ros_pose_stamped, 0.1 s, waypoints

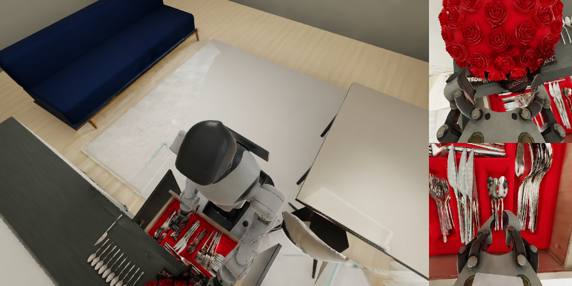R 272 -107 29, 51 3 -86, 5 -100 0, 14. L 459 247 238, 81 -12 -57, -15 -99 -2, 121. Camera 332 214 1398, -41 -33 -85, -62 79 0
right_pose: {position: {x: 0.2721, y: -0.1072, z: 0.0295}, orientation: {x: -0.964, y: -0.025, z: -0.265, w: 0.006}}
right_gripper: {position: 0.0142}
left_pose: {position: {x: 0.4593, y: 0.2465, z: 0.2380}, orientation: {x: 0.883, y: -0.072, z: 0.463, w: 0.028}}
left_gripper: {position: 0.1206}

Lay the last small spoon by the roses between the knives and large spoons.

right_pose: {position: {x: 0.2784, y: -0.1067, z: 0.0739}, orientation: {x: -0.962, y: -0.025, z: -0.271, w: 0.006}}
right_gripper: {position: 0.0541}
